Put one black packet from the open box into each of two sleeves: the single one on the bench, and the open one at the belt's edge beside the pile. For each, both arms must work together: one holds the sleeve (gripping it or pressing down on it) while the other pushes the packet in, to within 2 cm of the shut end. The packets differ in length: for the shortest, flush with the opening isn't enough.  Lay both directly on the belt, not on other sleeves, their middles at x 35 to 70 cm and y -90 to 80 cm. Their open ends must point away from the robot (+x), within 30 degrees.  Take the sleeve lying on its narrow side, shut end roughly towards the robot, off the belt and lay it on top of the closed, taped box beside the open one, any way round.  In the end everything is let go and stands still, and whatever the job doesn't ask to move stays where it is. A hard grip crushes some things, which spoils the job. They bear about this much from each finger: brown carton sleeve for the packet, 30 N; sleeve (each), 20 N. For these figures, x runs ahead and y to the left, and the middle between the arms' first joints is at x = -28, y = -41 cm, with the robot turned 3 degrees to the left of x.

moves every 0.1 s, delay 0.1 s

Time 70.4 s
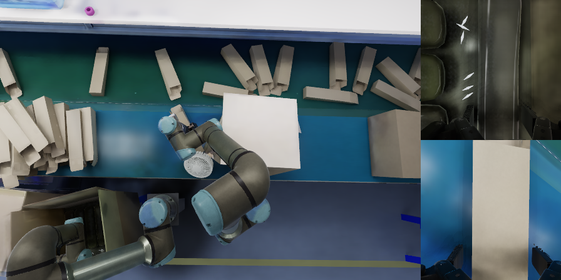C575 R480795333520596517584474547087 L338849159506598479523478405065

L500500500
L502500501
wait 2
R500500501 L500499500
R501500502501501501500 L500498500
R501500502501501501479 L500498500500500500469
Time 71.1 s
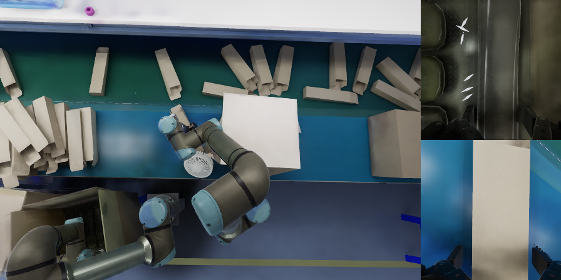C575 R480795333520596517584474547087 L338849159506597479523478405065

R501500501501501500479 L500498500500500500469
R500499500500500500481 L500499500500500500469
L500499500500500500484
L500499500500500500485
L500499500500500500485
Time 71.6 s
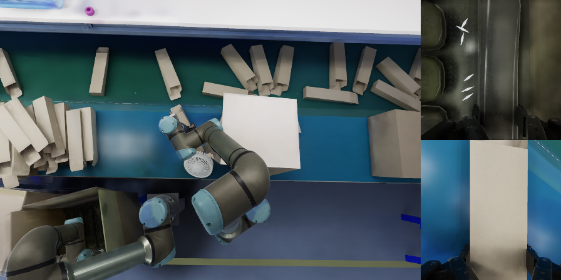C575 R480795333520597517585474547067 L338849159506598479523478405048

L500499500500500500485
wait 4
R499499501 L499496502
R498498502 L499492503
R496496504 L498484507
R494496505 L498480509
R489496509 L496467514
R485498511 L496457517
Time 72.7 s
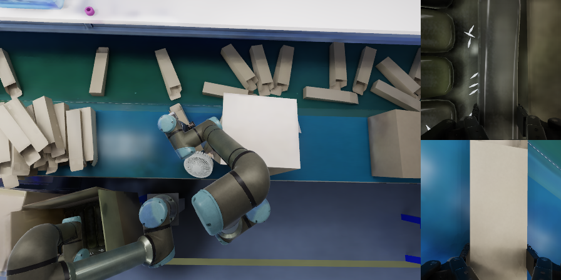C575 R478793335520597517585474546067 L337841162506597479523478405048

R478498511500498499500 L494442522
R473499509500496499500 L494436525
R468499504500493500500 L493431526
R468500501499492500500 L494432526
R467501498499491500500 L493431525
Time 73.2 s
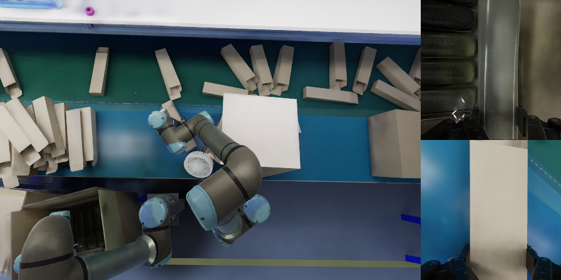C575 R466792339519596519581474552067 L335813173506597478523478405048

R467501498499491500500 L492430526
R467501498500491500500 L492430525
R467501498500491500500 L493430526
R471503498500493499500 L493430524
R476505498500495499500 L494429524
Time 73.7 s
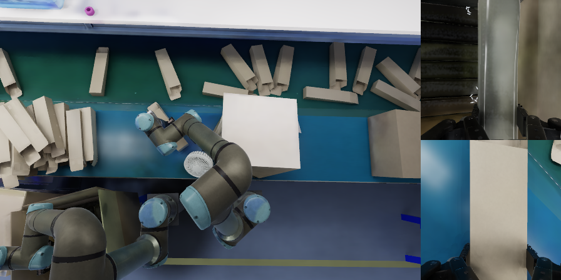C575 R452791338516596521574474562067 L332781185506597478523478405048

R484507498 L496429520
R489508498 L498428518
R493507499 L500427514
R495505499 L501427513
R498503500 L501440510
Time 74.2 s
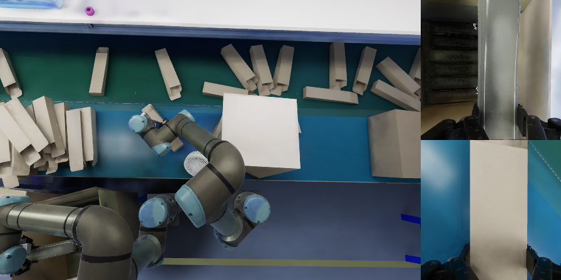C575 R447794338516596521572474564067 L331748192506597478523478405048

R499502500 L501453508
L500476504
L499489502
hold
hold
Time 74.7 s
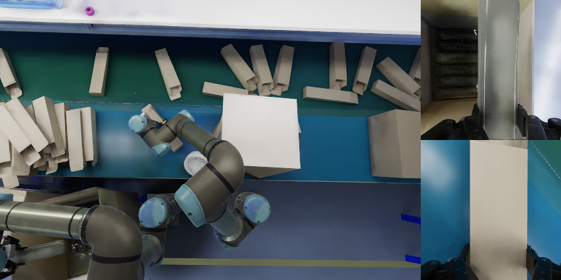C575 R447794338516596521572474564067 L331736194506597478523478405048

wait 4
L501501510500503500490
L503501520500505500490
L506502536500510501490
L508503545500512501490
L510504560501517502490
L510505568501519501490
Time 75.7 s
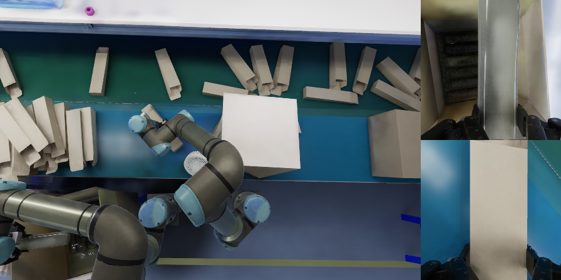C575 R447794338516596521572474564067 L333737211501598478509478403048

L511505574501520502490
L511505574500520501490
L512505573500520502490
L512505573500520502490
L512505573501520502490
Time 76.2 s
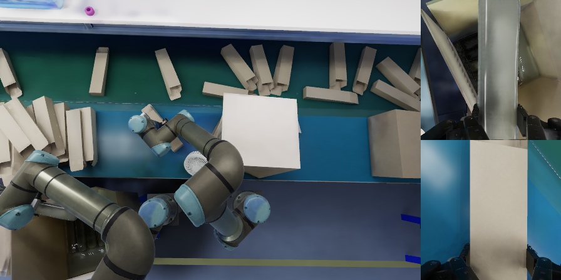C575 R447794338516596521572474564067 L338739245492598480478479405048

L511504574501520501490
L511505573500520501490
L511506574500520501490
L511505573500519502490
L511505574501519502490
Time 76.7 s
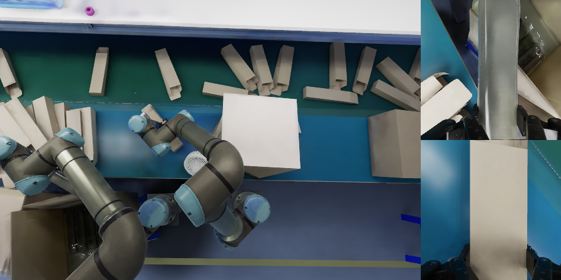C575 R447794338516596521572474564067 L342741279484598485450479416048

L514507573500517502490
L515509573500516501490
L518511571500513501490
L519513571501511501490
L523515569501508501490
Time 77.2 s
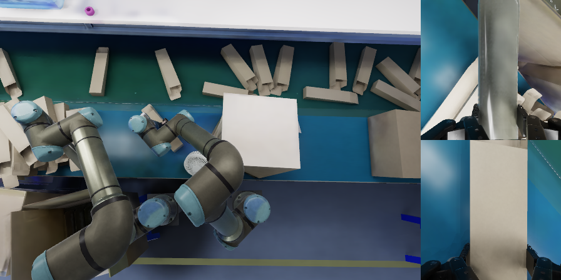C575 R447794338516596521572474564067 L349746312479597490432478430048

L524517569500506501490
L527519567500504501490
L528521566
L530522565
L530522565
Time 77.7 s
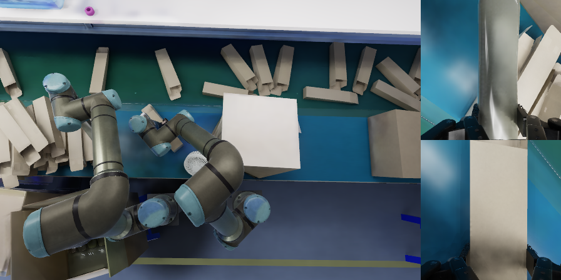C575 R447794338516596521572474564067 L361754343478597492428478434048

L530522565
L530522564
L530522565
L530522565
L530522565
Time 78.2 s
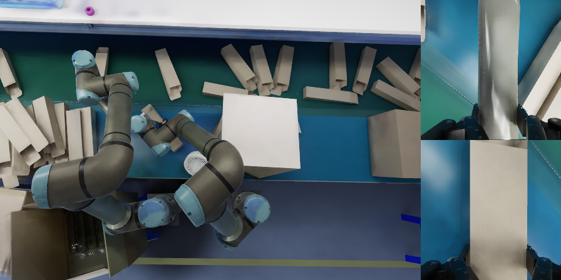C575 R447794338516596521572474564067 L374764374477597492428478434048

L530523564
L530524563
L531527561
L526532540
L521538519
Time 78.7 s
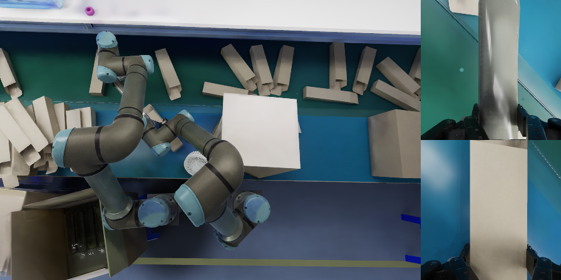C575 R447794338516596521572474564067 L388776402477597492428478434048

L513535500
L510530495
L506520493
L504516494
L502509496
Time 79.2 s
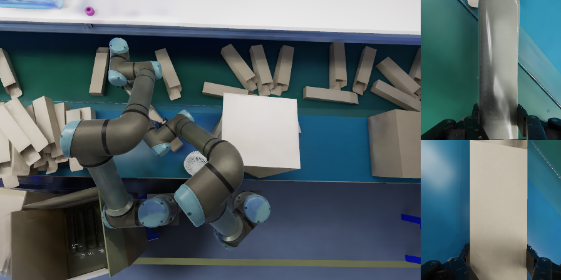C575 R447794338516596521572474564067 L392788401477597492428478434048

L501507497
L501504498
L500502499
L500501498
hold
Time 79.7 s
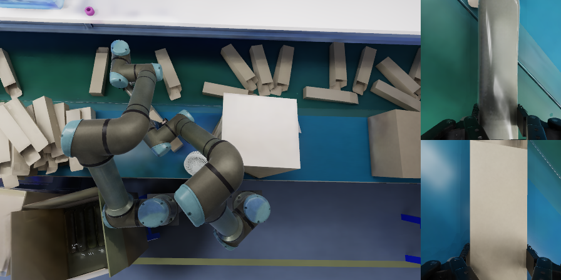C575 R447794338516596521572474564067 L393789400477597492428478434048

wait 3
L501501498
L502502495
L504503493499500499490
L506503492
L509503489
L511504487
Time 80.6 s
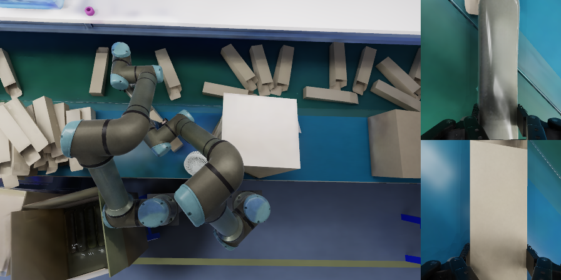C575 R447794338516596521572474564067 L394791397478597491428478435048

L515504483499500499490
L517505481
L519504479
L519504480499500499490
L519503480
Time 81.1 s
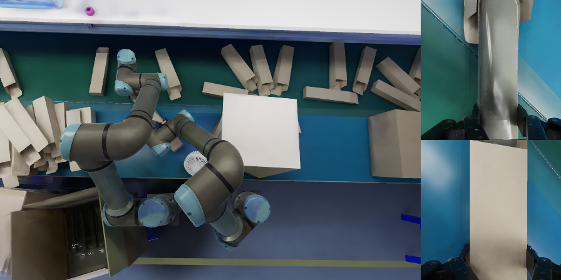C575 R447794338516596521572474564067 L402793388479597489428478435048

L519503480499500498490
L519502479
L518501479
L518501479499500500490
L519501479
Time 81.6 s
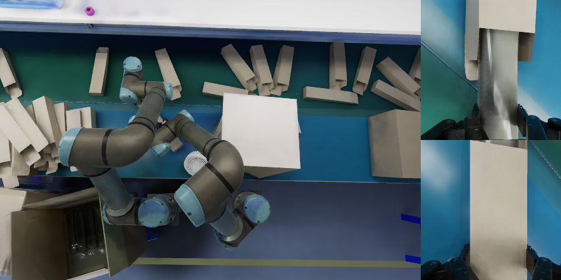C575 R447794338516596521572474564067 L410795378481597488427478435048

L517501482
L514501484
L509501490
L507501493500500499490
L504500497500500499530
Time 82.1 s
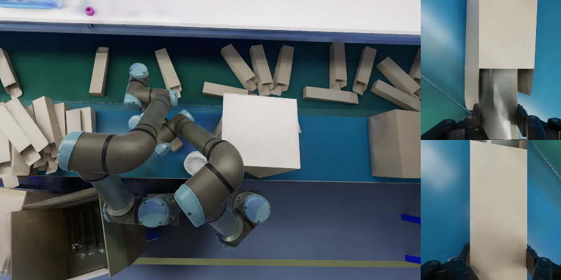C575 R447794338516596521572474564067 L416795372481597487427478435048

L502499499500500499530
L499491501500500500530
L498485503500500500521
L495473507500500500509
L492467509
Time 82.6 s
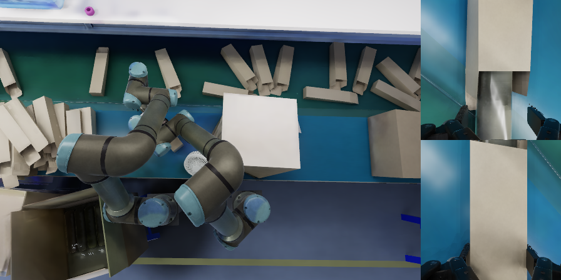C575 R447794338516596521572474564067 L416791372482598487427478435078

L486472516499500495500
L481482522499499490500
L477495527498499486460
L477501527498499486460
L477505527498499486460
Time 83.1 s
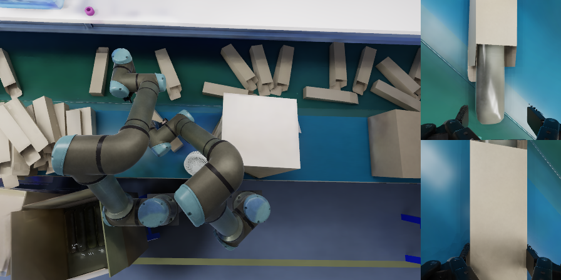C575 R447794338516596521572474564067 L408783382497599485425488435063

L477504527498499486460
L480512523498499487460
L483520519497499488463
L492526509497499492472
L497525503497500495486
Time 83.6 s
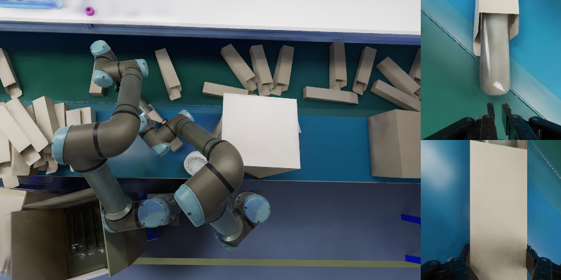C575 R447794338516596521572474564067 L400789391516597482425500434001

L501520498497500498500
L500515498
L500507499
L500504500
hold
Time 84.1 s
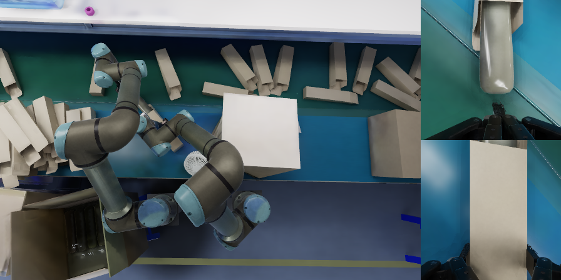C575 R447794338516596521572474564067 L400795391518596480425500434000

hold
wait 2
L504500495499500498500
L508500491498500497500
L514500483495500496500
L517499479494500495500
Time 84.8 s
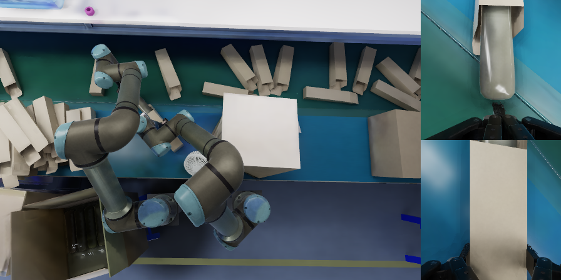C575 R447794338516596521572474564067 L403795388521595477425500434000

L521499476493500495500
L521500476494500494500
L521499477494501495500
L520499476494501494500
L520499476494500495500
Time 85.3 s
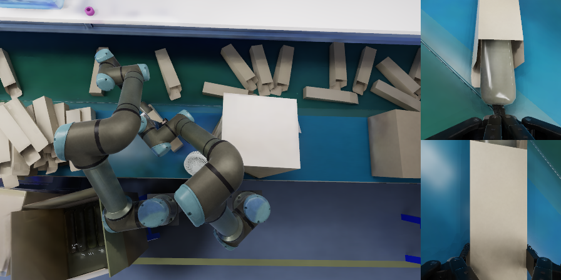C575 R447794338516596521572474564067 L412795378529590467425500434000

L520500476494500494500
L521499477494500495500
L521499477494501494500
L519499479495500496500
L517499480495500496500
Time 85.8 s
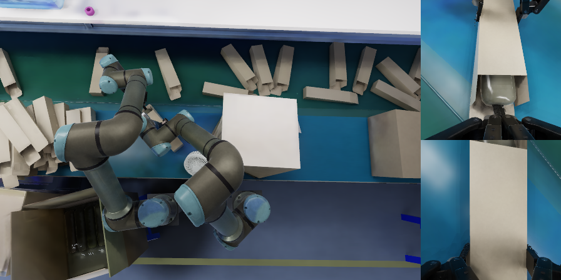C575 R447794338516596521572474564067 L421796367537584459425501434000

L514499484497500498500
L512499486
L509500490
L507499492
L504499495
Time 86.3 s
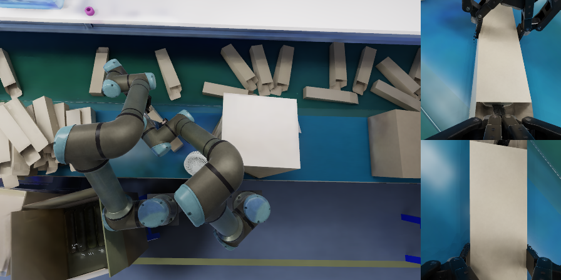C575 R447794338516596521572474564067 L426796362538582457425500434000

L503499497
L502499498
L502499499
hold
hold
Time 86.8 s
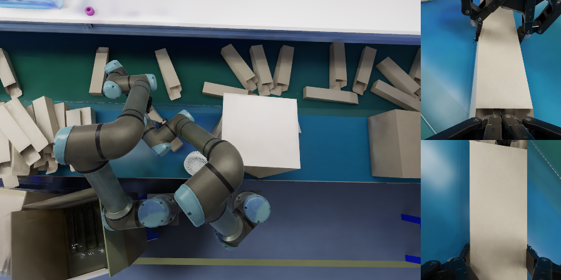C575 R447794338516596521572474564067 L427795361538582457425500434000

hold
L496499505
L491498510501500501500
L481493521503500502540
L475488527503500503540
L472469531502500502540
L472455530501500501540
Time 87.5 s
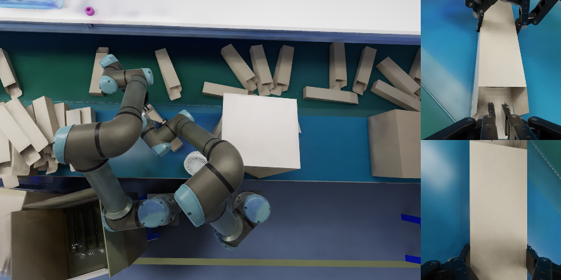C575 R447794338516596521572474564067 L419790370536584460425500434024

R500498500 L467445519502499502540
R500497500 L461447508502497503540
R500493500 L456455484503495505539
R499490501 L454462471505494505527
R498486506 L453470457505493506515
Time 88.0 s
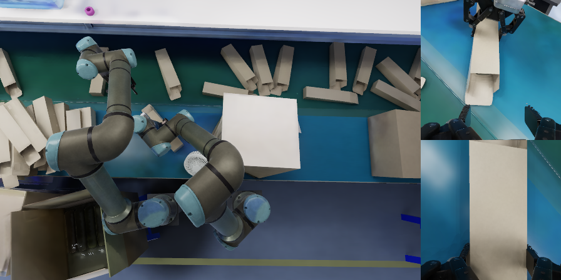C575 R447793338516596521572474564067 L402768370533587465428499430084

R497485510500501501500 L453472456505493506500
R494488520500503501500 L453473455505493506500
R492493528500505500500 L454473455505493506500
R488497540500507500500 L453472455505493506500
R488499547500508500500 L454472455505493506500
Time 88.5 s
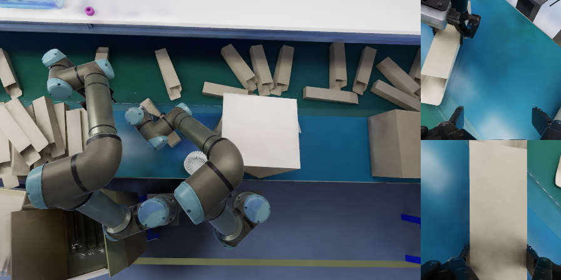C575 R443789347517596520575474560067 L381755349528593475437499423087

R484499557500509500500 L453473455505493506500
R483500563500510500500 L454473455505493506500
R482500567500511500500 L453473454505493507500
R482500567500511500500 L454472454505493507500
R481500566499511500500 L458476459504494506500
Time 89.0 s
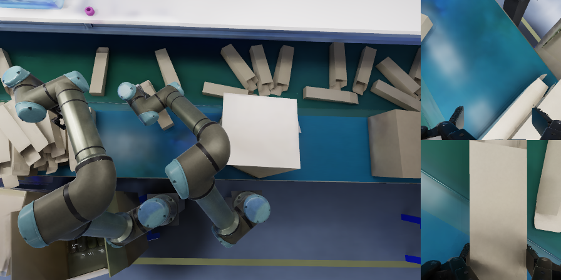C575 R435788375520596518584474548067 L361743329521597486446499416087

R482500566499511500500 L463479464504495504500
R484501561500510500500 L472484473503496503500
R485502555500509500500 L478486479503497503500
R488508543500506500500 L486491487501498503500
R491514535500504500500 L489494491
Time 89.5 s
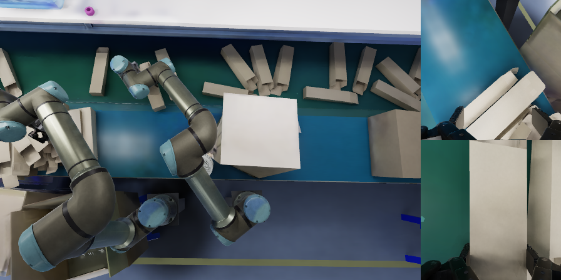C575 R427788402522596514590474535067 L349735316516598491451500413087

R494517522 L495497496
R496515517 L497498498
R498512510
R498509508
R499506505
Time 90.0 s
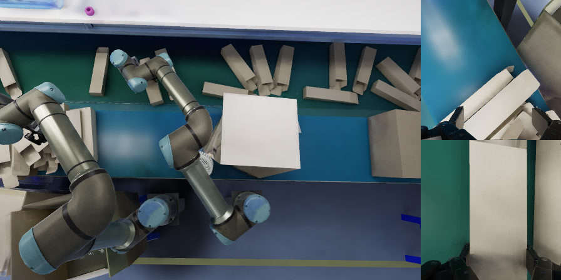C575 R424795409522596514591474534067 L347734315515598491451500413087

R500504504
R501503502
R501503501
R501503501
R501502501
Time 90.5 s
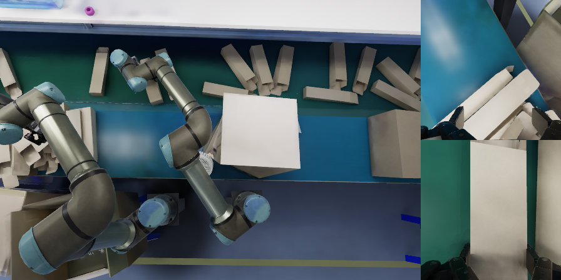C575 R424795410522596515591474534067 L347735315515598491451500413087

R502502501
R502502500
R502502500
R501502500
hold
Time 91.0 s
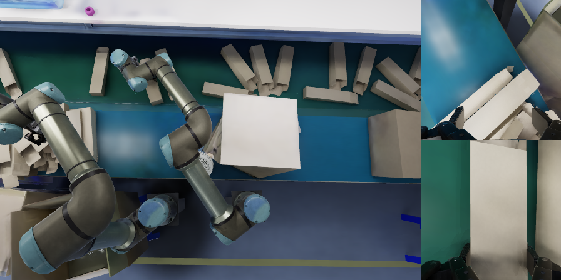C575 R424796410522596514591474534067 L347735315515598491451500413087

hold
R501499501
R501497503
R500497506
R499497509
R499499510
R499500510
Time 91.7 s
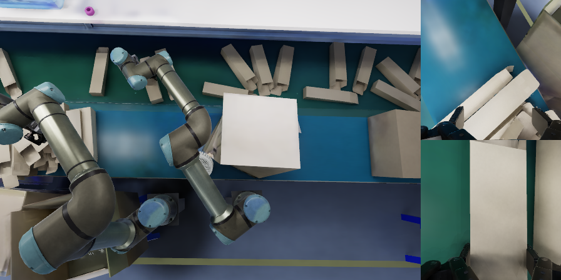C575 R424795413523596514590474534067 L347735315515598491451500413087

R499502508
R499503506
R500503504
R500503503
R500501502
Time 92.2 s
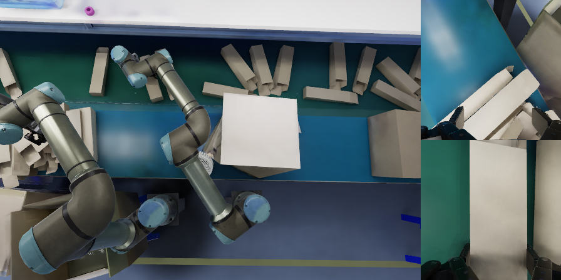C575 R424796415523596514590474534067 L347735315515598491451500413087

hold
hold
hold
hold
R500500500500500500520
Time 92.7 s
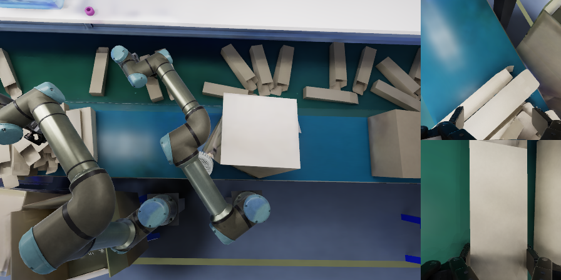C575 R424796415523596514590474534067 L347735315515598491451500413087

R500500500500500500520
R500495497500500500519
R500490494500500500507
R499477486
R497466481
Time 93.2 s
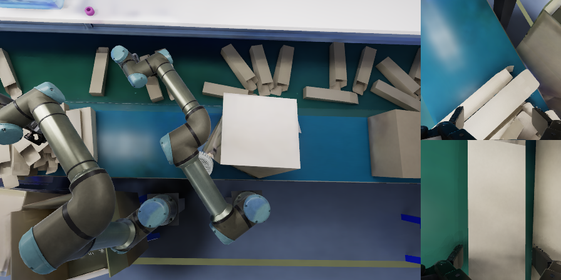C575 R424794413523596514590474534087 L347735315515598491451500413087

R500460473
R503459471
R509462468
R513466468
R517470467
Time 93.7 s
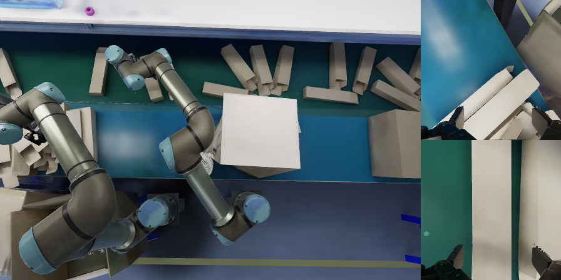C575 R427778400523596514590474534087 L347735315515598491451500413087

R517470467
R515475472
R512479477
R507485486
R505489490
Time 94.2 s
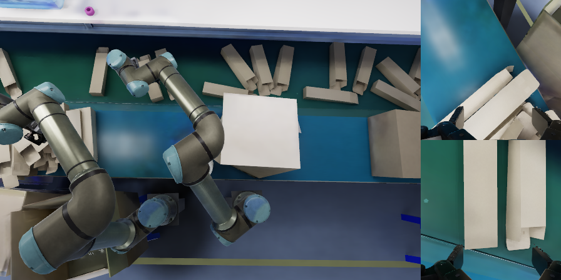C575 R434768389523596514590474534087 L347735315515598491451500413087

R501494495
R500496497
R499497499
R499497499
R499497499
R499497500
R499498500
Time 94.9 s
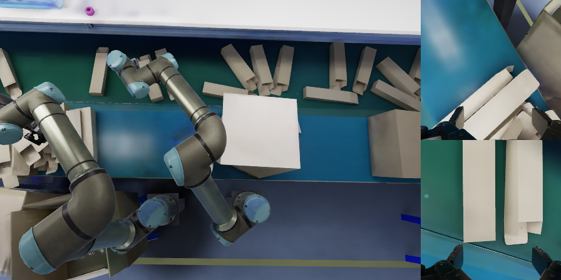C575 R435767388523596514590474534087 L347735315515598491451500413087

hold
hold
hold
hold
hold
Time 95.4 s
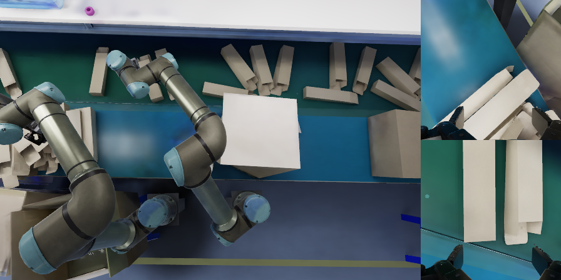C575 R434767388523596514590474534087 L347735315515598491451500413087

hold
hold
hold
hold
hold
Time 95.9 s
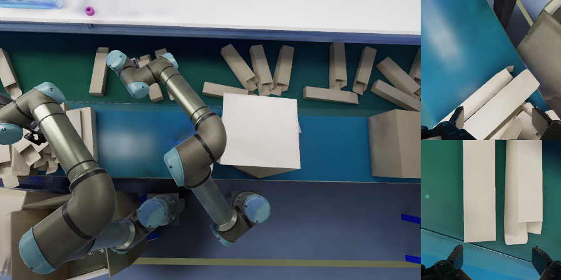C575 R434767388523596514590474534087 L347735315515598491451500413087

hold
hold
hold
hold
hold
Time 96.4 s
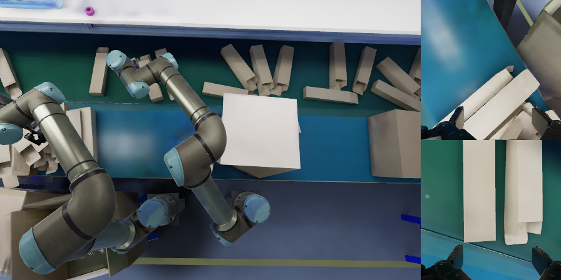C575 R434767388523596514590474534087 L347735315515598491451500413087

done
